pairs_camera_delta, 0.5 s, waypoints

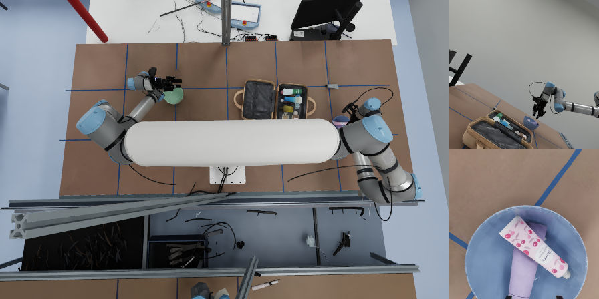R 868 -168 1555, 13 27 96, 78 -62 7, 46. L -286 -423 1421, 100 -2 0, 1 77 -64, 57. Camera 1620, 0 -18 -98

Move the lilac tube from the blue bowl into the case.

R: position x=-8 y=+9 z=+27 rotation rx=-3.6 ry=+0.7 rz=+13.3 grip=+1 | L: position x=+0 y=+0 z=+0 rotation rx=+0.0 ry=-0.1 rz=+0.0
